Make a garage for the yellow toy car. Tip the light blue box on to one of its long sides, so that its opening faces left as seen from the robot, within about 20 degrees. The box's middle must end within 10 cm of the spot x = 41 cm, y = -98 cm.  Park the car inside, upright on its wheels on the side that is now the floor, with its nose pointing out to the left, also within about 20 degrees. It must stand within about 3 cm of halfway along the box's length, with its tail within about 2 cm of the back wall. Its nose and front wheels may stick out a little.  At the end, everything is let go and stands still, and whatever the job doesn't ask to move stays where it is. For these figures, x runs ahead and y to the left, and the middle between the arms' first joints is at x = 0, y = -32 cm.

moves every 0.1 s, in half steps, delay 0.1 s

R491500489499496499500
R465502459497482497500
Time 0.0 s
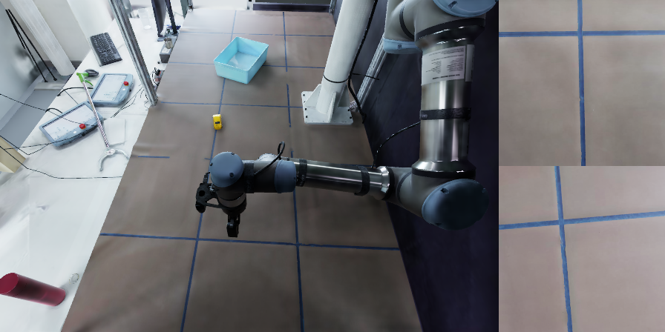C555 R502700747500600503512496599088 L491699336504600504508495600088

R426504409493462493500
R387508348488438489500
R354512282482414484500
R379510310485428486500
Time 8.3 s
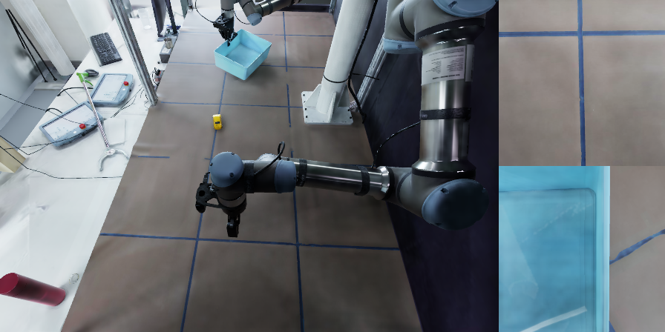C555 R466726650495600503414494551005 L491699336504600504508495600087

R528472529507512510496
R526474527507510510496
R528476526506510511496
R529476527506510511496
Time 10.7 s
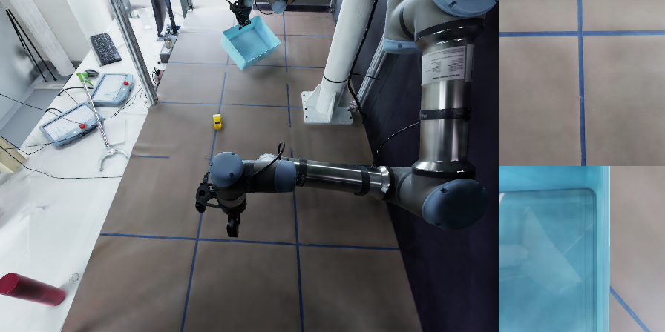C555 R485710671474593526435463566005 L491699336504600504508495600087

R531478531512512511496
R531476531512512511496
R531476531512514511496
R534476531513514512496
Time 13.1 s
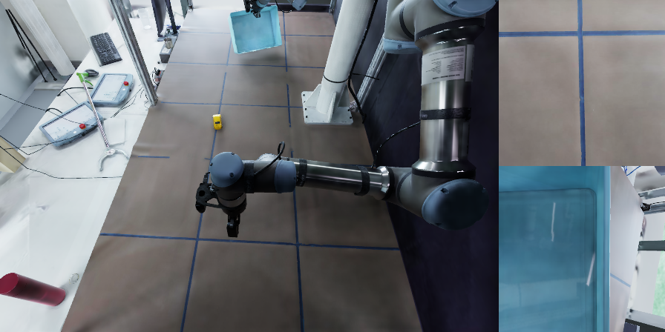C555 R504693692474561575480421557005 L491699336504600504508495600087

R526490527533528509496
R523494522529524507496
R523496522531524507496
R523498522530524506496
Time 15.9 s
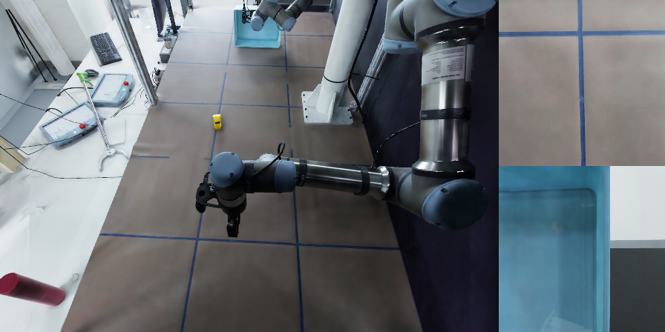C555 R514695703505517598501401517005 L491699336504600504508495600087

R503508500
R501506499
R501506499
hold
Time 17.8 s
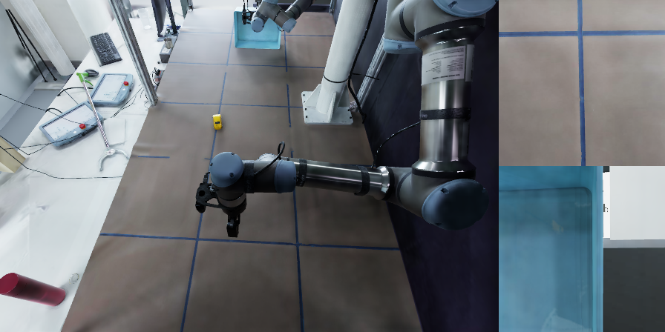C555 R515696702505517598501401517061 L491699336504600504508495600087

R500500500500500500526
R500500500500500500510
L485502513500506500500
L444512552499524501500
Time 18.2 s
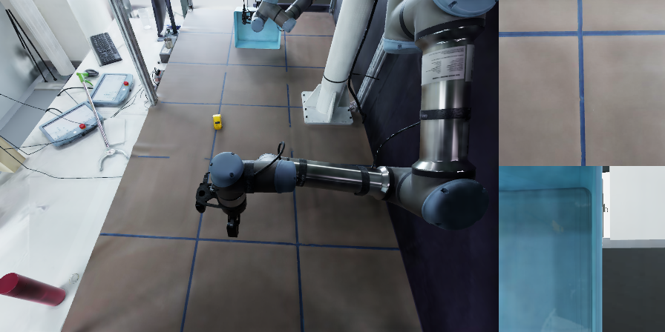C555 R514696702505517598501401517087 L491699336504600504508495600087

L388526617496552504500
L329546704496584507500
L351542684497574506500
L325558767500596508500
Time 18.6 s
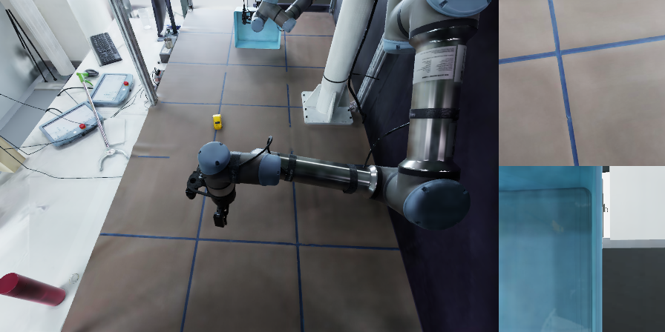C555 R514696702505517598501401517087 L477702350503600502530497595087

L372546711500574506500
L358564802503594508500
L397550743504574507500
L427538687503554506500
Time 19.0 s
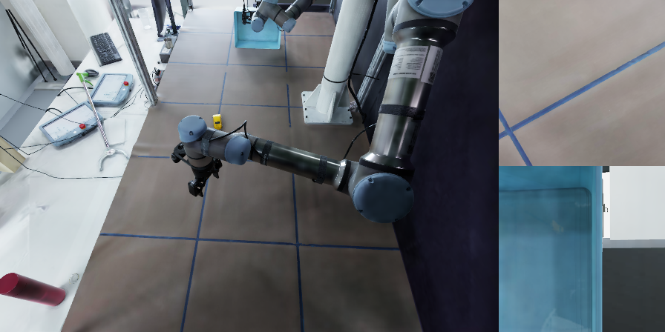C555 R514696702505517598501401517087 L460709380501600502561498579087

L428552771507574507500
L448542717506558505500
L448558832512584508500
L466546769510566507500
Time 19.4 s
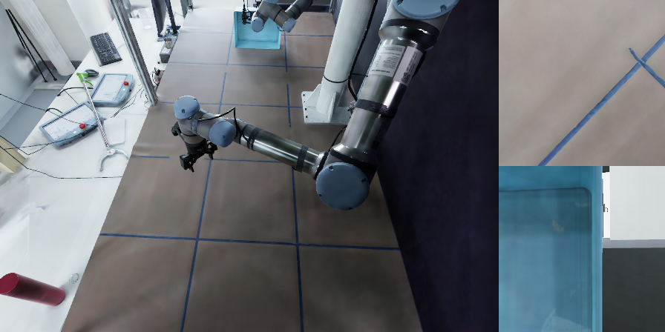C555 R514696702505517598501401517087 L452714408499600504580498560087

L479534705509550505500
L494540770512562508500
L500530708509548505500
L517536784514562508500
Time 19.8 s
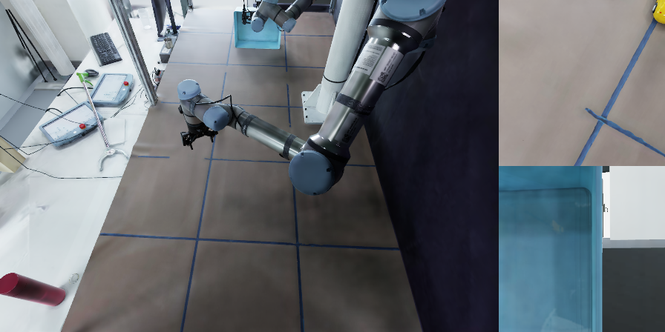C555 R514696702505517598501401517087 L449719438498600509593498538087

L519526723512548505500
L531526745514552505500
L533520708512544505500
L527514653510532504500
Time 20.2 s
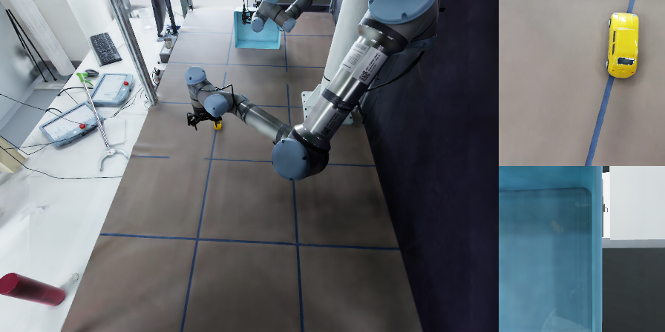C555 R514696702505517598501401517087 L452722467499599515599499517087

L519508600506522503500
L510504556504512501500
L507502528501506501500
L502500515
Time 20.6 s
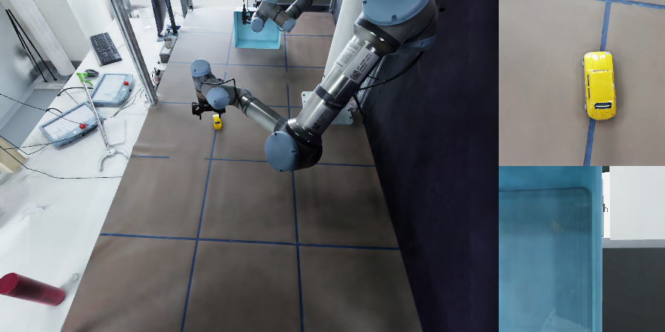C555 R514696702505517598501401517087 L454723478499598517600500508087

L502500507
L500500506
hold
hold
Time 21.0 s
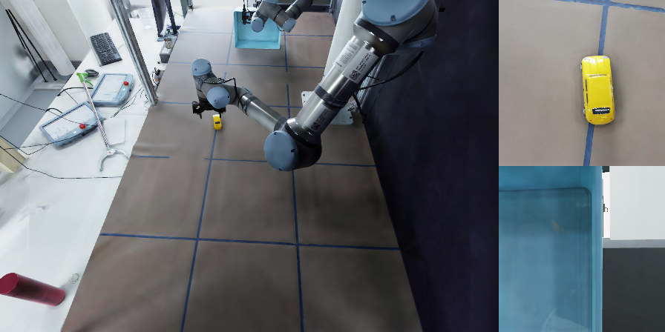C555 R514696702505517598501401517087 L454723479499598517600500508087

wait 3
L497518509496498499500
L494562541489496498500
L496618584481492496500
L504662622473490497500
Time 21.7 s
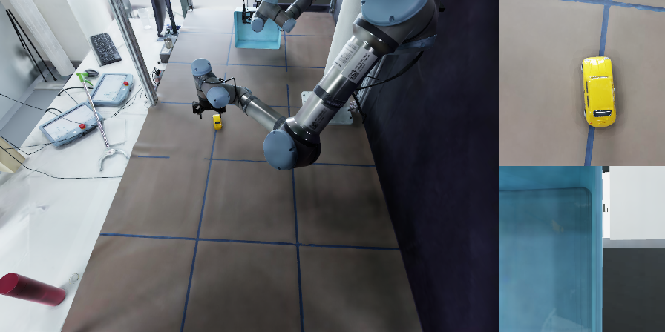C555 R514696702505517598501401517087 L454728482499599515600500508087

L515680640469488495500
L521656627472490498500
L522612591480494498500
L518568557487496499500
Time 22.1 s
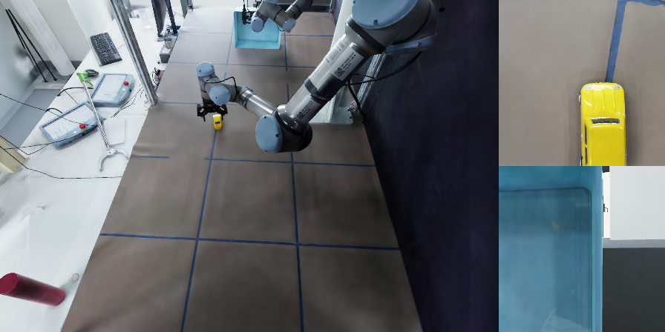C555 R514696702505517598501401517087 L455747497500600503599500513087

L510536531494498500500
L505516515
L503508508
L502502504
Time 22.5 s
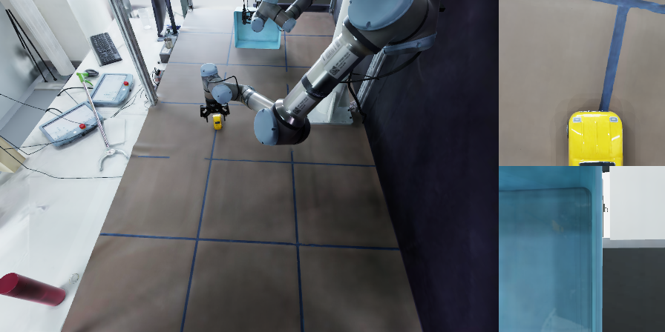C555 R514696702505517598501401517087 L456752501500600500599500514087

hold
hold
hold
hold
L499498499500500500460
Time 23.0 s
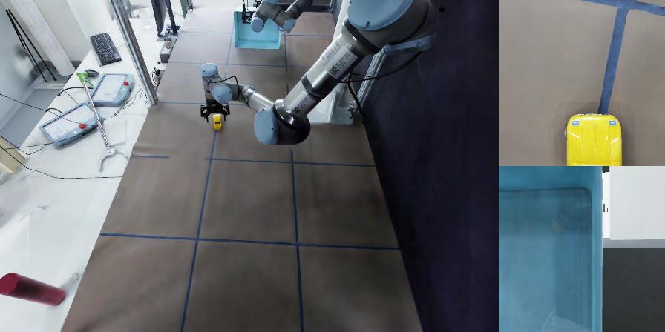C555 R514696702505517598501401517087 L456752501500600500599500514087

L499498499500500500460
L499498499500500500460
hold
L500498497500500500460
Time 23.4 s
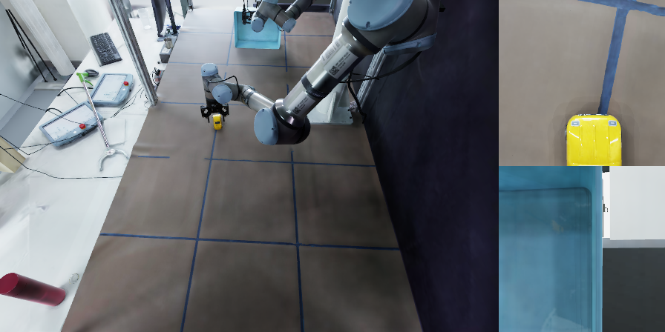C555 R514696702505517598501401517087 L456752501500600500599500514060

L500498497500500500460
L500498497500500500460
L500500497499500499460
L503490500500500500460
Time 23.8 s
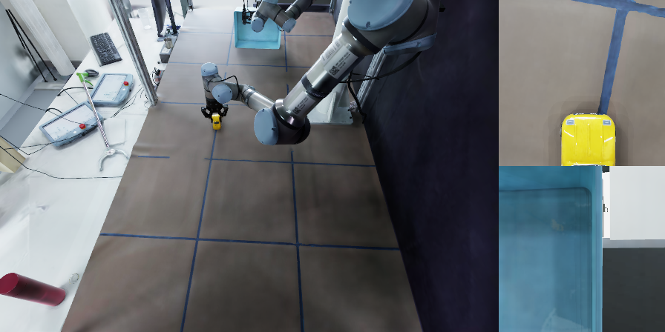C555 R514696702505517598501401517087 L456751501500600500599500514044

L503480503501500499460
L504472507501504499460
L506468508501510499490
L507466510500518500490
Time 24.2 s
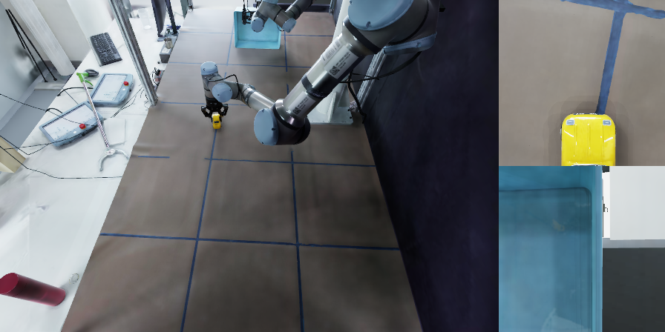C555 R514696702505517598501401517087 L457749501500600501599499513044

L508466512500526500490
L510466515500534500490
L511466518500540500490
L512466519500544500490
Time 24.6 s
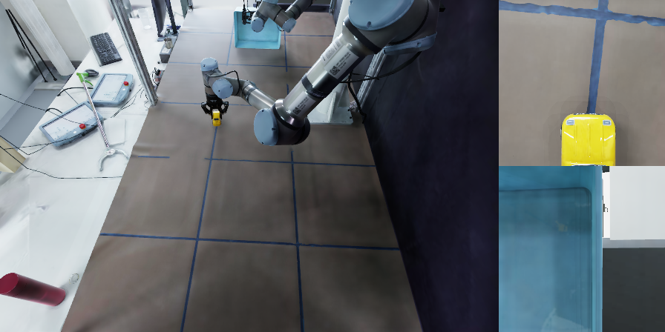C555 R514696702505517598501401517087 L458745503501600500600499502044

L512466522500546500490
L511464524500548500490
L512464525500548500490
L512464525500548500490
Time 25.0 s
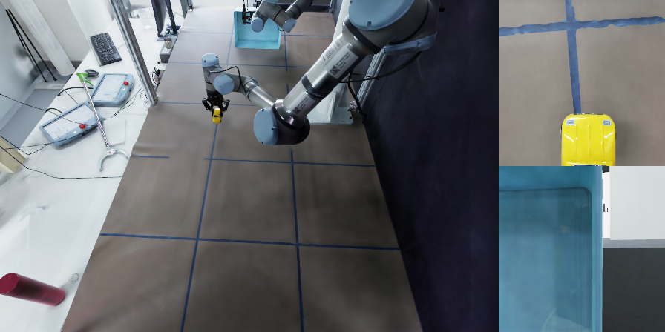C555 R514696702505517598501401517087 L459741504501600500598499483044

L512466525501550501490
L511474521501538501490
L508482515501526501490
L506490511500516500490
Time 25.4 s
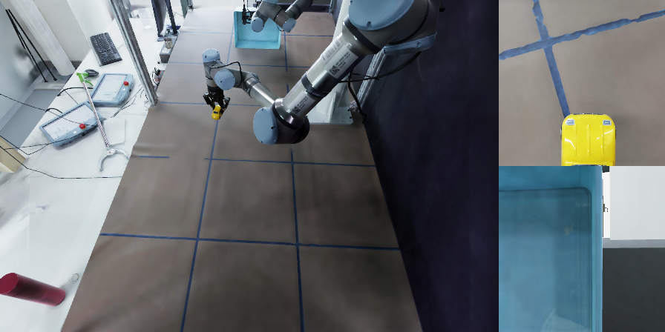C555 R514696702505517598501401517087 L460738506501600500594499465044

L505494510500508500490
L503498508
L503498508
L502498507
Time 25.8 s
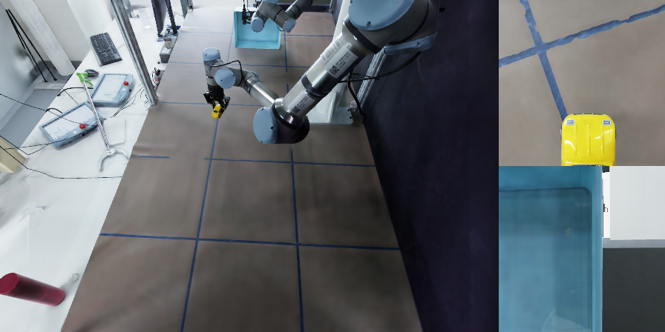C555 R514696702505517598501401517087 L461737507501600500593499462044

L502500504
hold
hold
hold
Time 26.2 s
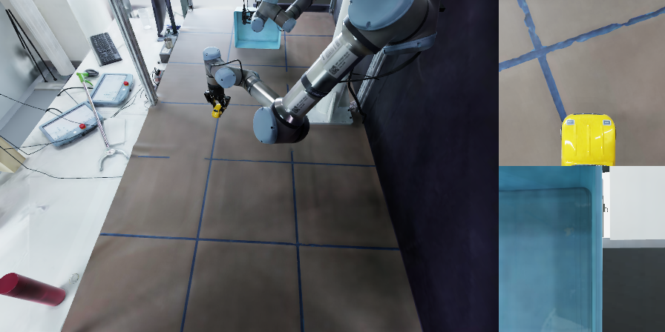C555 R514696702505517598501401517087 L461737508501600500592499461044

hold
L500500503500502500490
L505504510500508500490
L509508522500520500490
L518514539499534501490
L526520554499548501490
L534526572499560501490
L543530586500572500490
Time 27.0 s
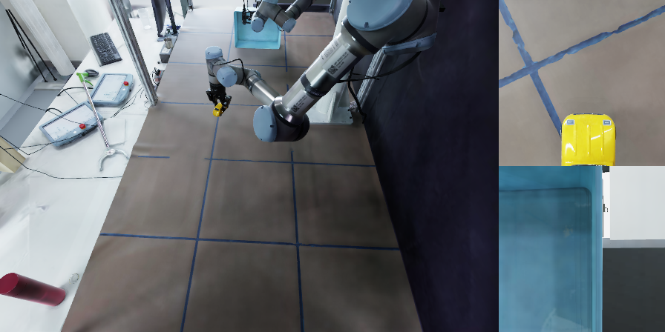C555 R514696702505517598501401517087 L463738513500600500585500448043

L552532600500582500490
L559534610499590499490
L568534618499598499490
L574534623499602499490
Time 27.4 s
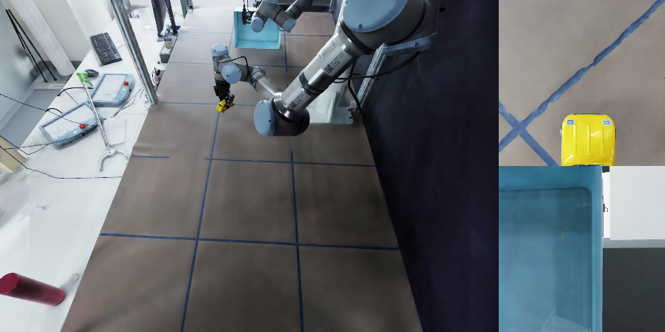C555 R514696702505517598501401517087 L470742525500600500563499422043

L578532625500604500490
L582530626500606500490
L585528623500604500490
L585526617500600500490
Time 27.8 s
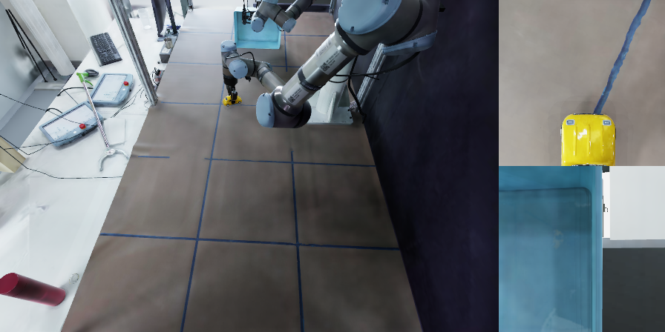C555 R514696702505517598501401517087 L479746540500600499524499403043

L583522610500596500490
L580520602500588500490
L571516591500580500490
L564514578500568500490
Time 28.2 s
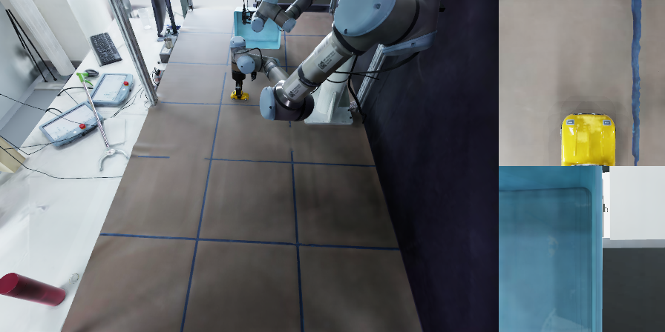C555 R514696702505517598501401517087 L489749553500600499485499401043

L552510562500554500490
L538508544500540500490
L525504529500526500490
L515502516500516500490
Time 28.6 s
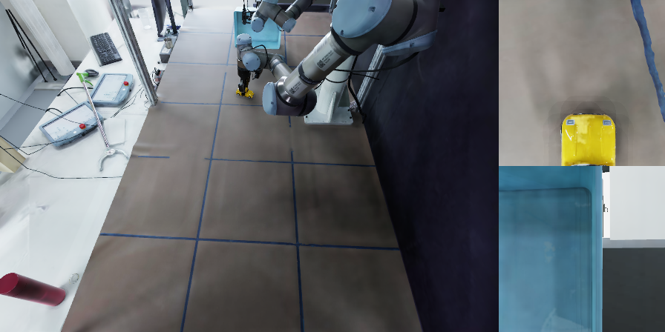C555 R514696702505517598501401517087 L495750561500600500464500407043

L506502508500508500490
L503502503
hold
hold
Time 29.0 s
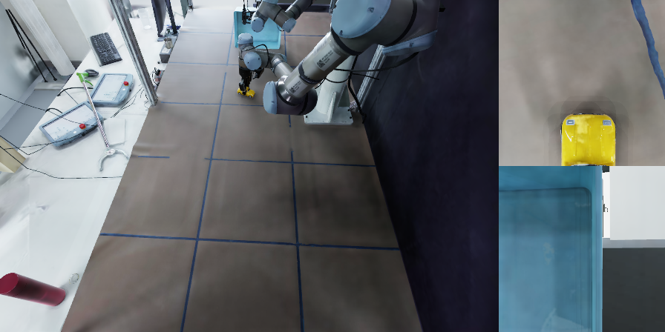C555 R514696702505517598501401517087 L496750562500600500461500408043

hold
L500502500
L500504500
L500506500
L500504500
L500506500
L500506500
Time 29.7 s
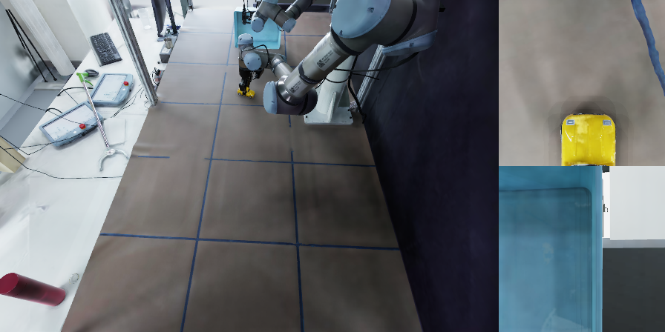C555 R514696702505517598501401517087 L496751562500600500461500408043

L500506500
L500508500
L500508500
L500506500
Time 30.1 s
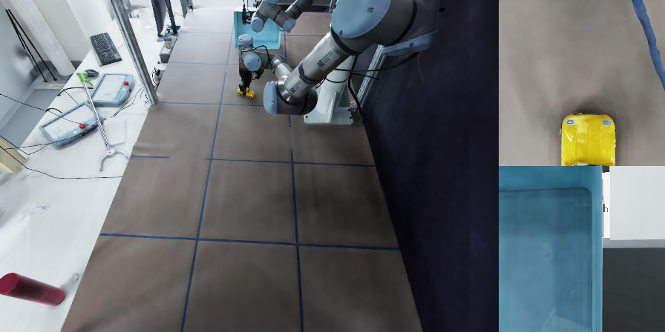C555 R514696702505517598501401517087 L496751562500600500461500408043

hold
hold
hold
hold
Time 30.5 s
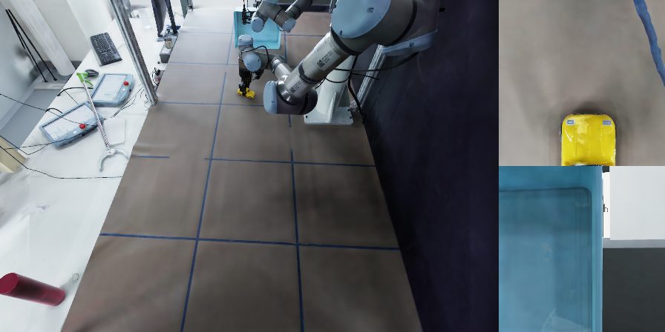C555 R514696702505517598501401517087 L495752562499600500461500408043

L501502499501500499540
L501502499501500499540
L501494499501500499540
L503486500500500497540
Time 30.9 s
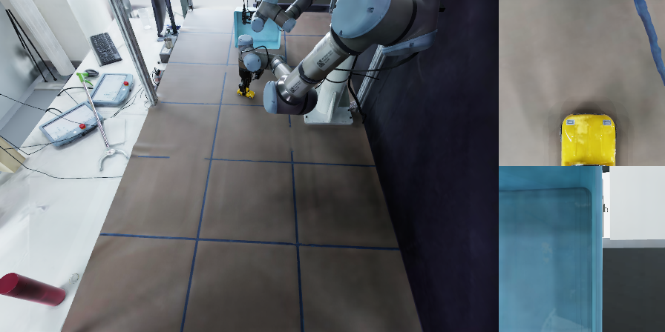C555 R514696702505517598501401517087 L495752562500600500461500408045

L500474497499500499540
L498464496499498499524
L497456497500498500509
L497460497
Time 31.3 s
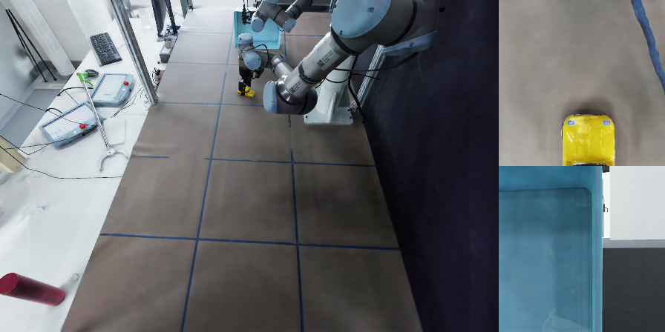C555 R514696702505517598501401517087 L496749562500600500461500408084

L497470497
L498482496
L497490494
L498496496
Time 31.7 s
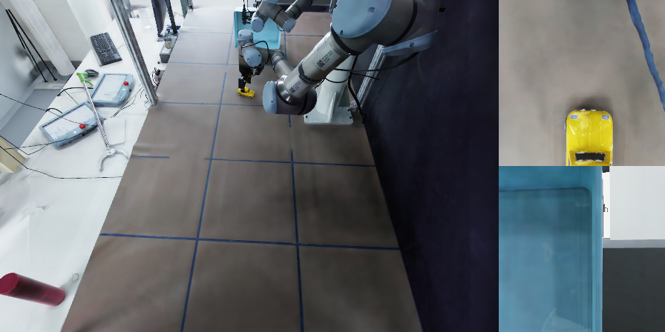C555 R514696702505517598501401517087 L496745562500600500461500408087

L498498496
L498502496
hold
hold
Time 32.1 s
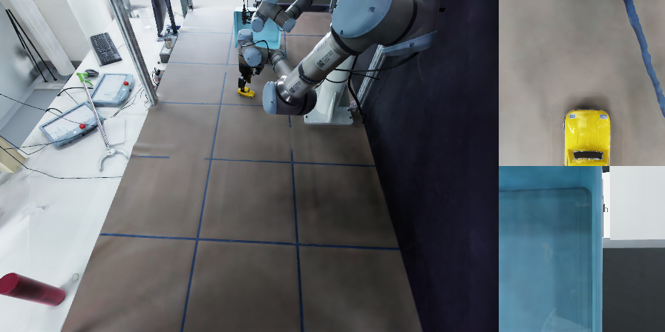C555 R514696702505517598501401517087 L496745562500600500461500408087

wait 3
L487494482
L452472437497496500500
L409438369497492500500
L370396297497486500500
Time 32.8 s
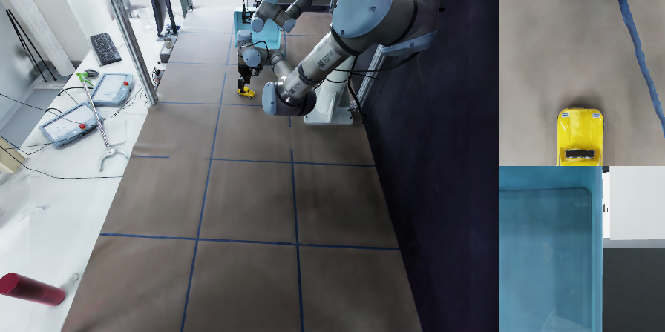C555 R514696702505517598501401517087 L492743557500600500462500407087

L387406319497486500500
L380378274500484500500
L416406329500488500500
L415380292500484500500
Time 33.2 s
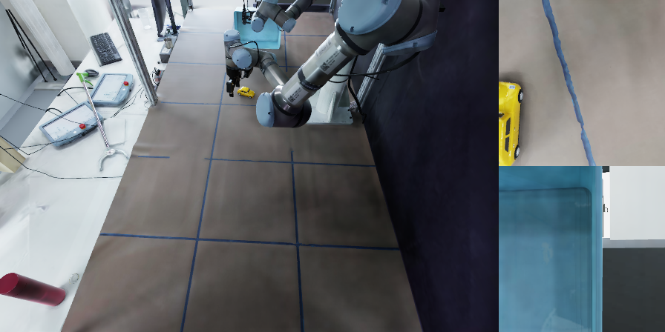C555 R514696702505517598501401517087 L477731533500600499468499405087

L424364273501482501500
L443388315501486501500
L455386319503486500500
L472408357503488500500
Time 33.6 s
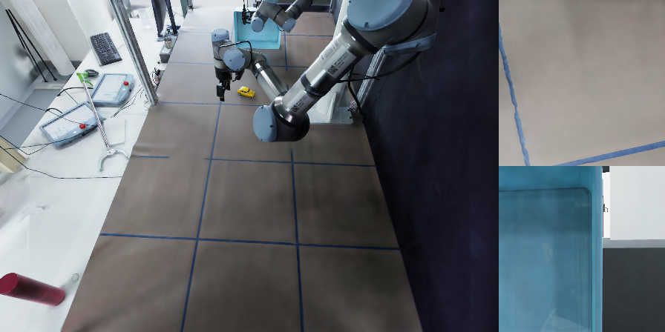C555 R514696702505517598501401517087 L469717509500600499475499403087

L484432400501492499500
L491456437
L496474466
L499486483
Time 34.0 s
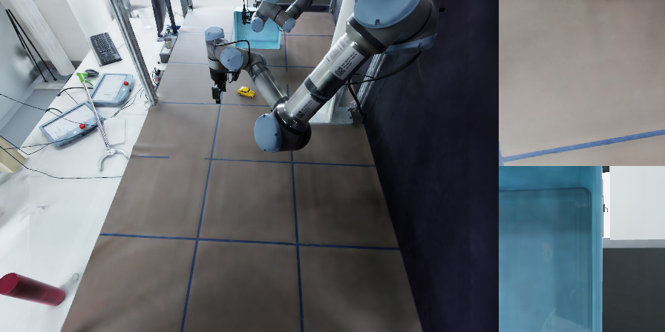C555 R514696702505517598501401517087 L467710498501600500478500402087

L501492493
L500496497
hold
hold
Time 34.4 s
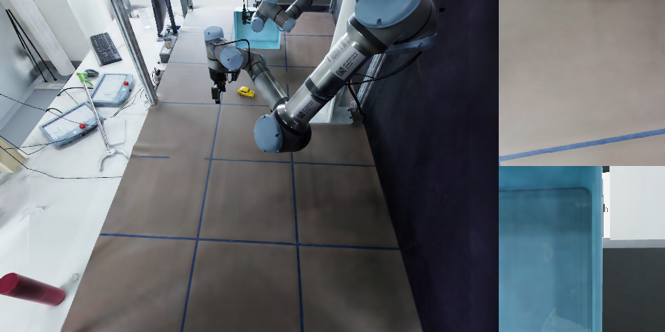C555 R514696702505517598501401517087 L467709496501600500478500402087

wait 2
R492512482494498503500
R476540429481494515500
R456582344459488533500
R440622239431486551500
R448606266438488543500
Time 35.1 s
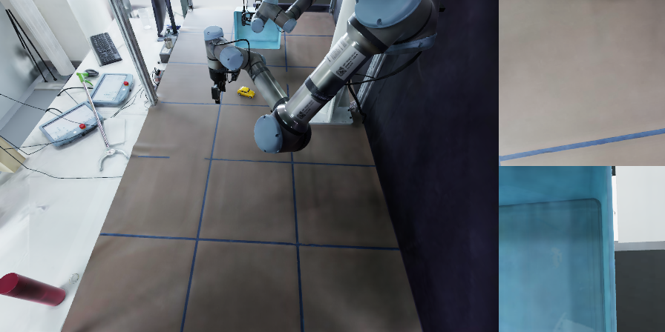C555 R511702692500527596508404527087 L467709496501600500478500402087

R449620179417488551500
R467586248436492536500
R478592157414494543500
R489566230433496531500
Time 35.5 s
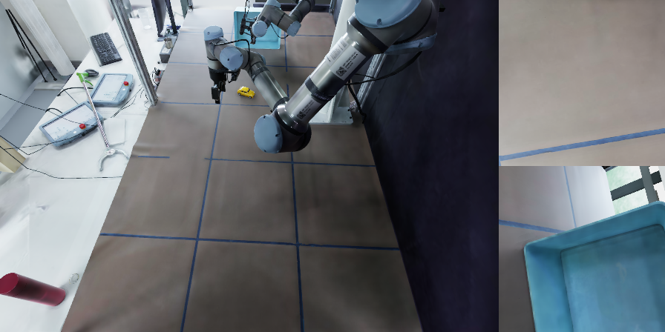C555 R505715658488554584523420555087 L466709497501600500478500402087

R496546296450498522500
R511540215429500524500
R513528275445500517500
R535518166417504521500
